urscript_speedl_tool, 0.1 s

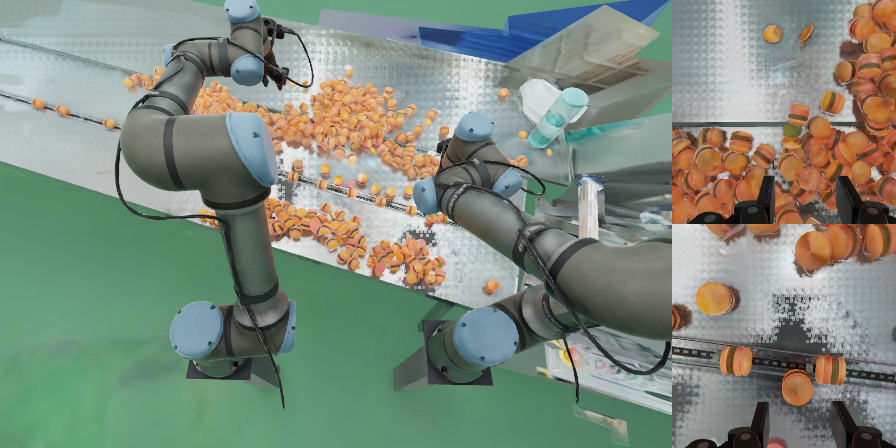R 302 914 553, 0 100 0, 98 0 -18, 45. L -187 815 918, 10 95 29, 95 0 -32, 43. Camera 999, 1 88 47, 100 -1 0

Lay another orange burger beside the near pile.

speedl(in_tool([0.197, -0.174, 0.018, 0.00, -0.01, -0.13]), a=5) # right
rq_move(126) # right
speedl(in_tool([0.000, 0.000, 0.000, 0.00, 0.00, 0.00]), a=5) # left
rq_move(128) # left
